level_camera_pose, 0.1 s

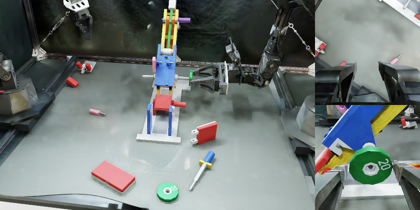R 118 485 876, -99 2 12, 12 0 99, 53. L -227 355 927, 23 97 12, 45 0 -89, 35. Camera 587, 0 56 83, 100 0 0
R530621469401502512512500599053 L443589482523597512545500411035

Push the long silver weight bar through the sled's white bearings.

R529622469401502512512500599013 L443589482523597512545500411036
